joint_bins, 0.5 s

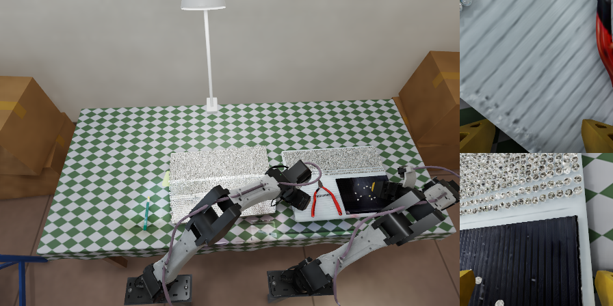R joints -64 140 111 -60 -46 -59, 313 -599 30, 66 31 -69, 5 -93 -37, 90. L joints -57 136 109 -37 8 -19, 286 -254 22, 12 -44 -89, -66 -70 26, 64. Camera -103 10 981, 53 -3 -85, -4 -100 0

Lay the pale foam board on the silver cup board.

130 112 124 126 121 128 241 131 103 119 126 124 134 171
